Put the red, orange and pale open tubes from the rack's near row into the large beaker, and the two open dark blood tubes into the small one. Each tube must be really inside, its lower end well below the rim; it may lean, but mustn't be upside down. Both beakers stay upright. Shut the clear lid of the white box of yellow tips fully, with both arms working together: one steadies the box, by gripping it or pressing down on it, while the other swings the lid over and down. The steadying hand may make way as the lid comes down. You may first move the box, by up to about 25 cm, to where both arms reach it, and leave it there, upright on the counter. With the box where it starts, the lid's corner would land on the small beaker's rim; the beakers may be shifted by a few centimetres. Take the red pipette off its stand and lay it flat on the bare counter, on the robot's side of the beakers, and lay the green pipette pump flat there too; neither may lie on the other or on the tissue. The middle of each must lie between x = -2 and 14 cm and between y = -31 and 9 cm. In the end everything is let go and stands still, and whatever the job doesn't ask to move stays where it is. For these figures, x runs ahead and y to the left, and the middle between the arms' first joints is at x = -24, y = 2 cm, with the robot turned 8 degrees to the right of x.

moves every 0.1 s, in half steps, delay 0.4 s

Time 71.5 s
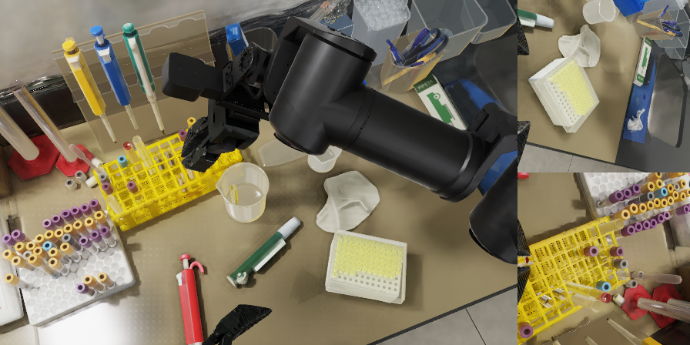C565 R468674340444582496493500600011e571621299 L509661272558556559571500430060e394616203

R500494500
R498494499
R498494499
R500494500
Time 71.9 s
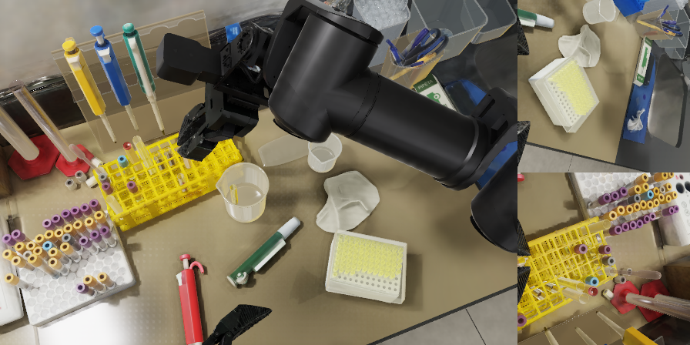C565 R467667341443582497493499600011e571619301 L509661272558556559571500430060e394616203

R500496500
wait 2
R513500498e514504497
R548500490497502501500e547510487
R589504479e588514475
R613508471e609510465
R610508468e606504462
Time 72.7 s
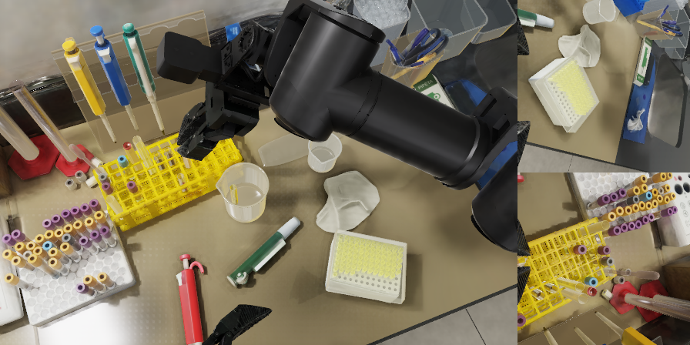C565 R468666341443582497493499600011e573619300 L509661272558556559571500430060e394616203

R580508474501500498500e575500470
R539508487e533500485
R508506495
hold
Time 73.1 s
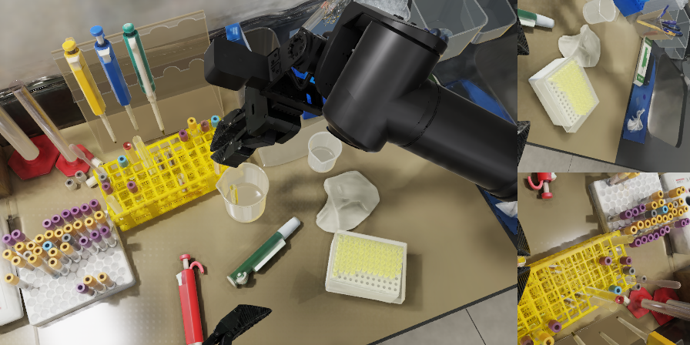C565 R483666336442581496493500600011e585620297 L509661272558556559571500430060e394616203

hold
hold
R500526500
R500550500
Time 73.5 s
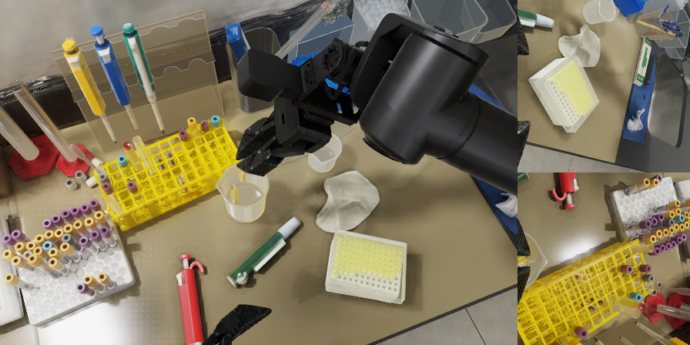C565 R491666334443582496493500600011e594620293 L509661272558556559571500430060e394616203

R503570497
R502576494
R502574494
R502572494
R502560494
R504550495
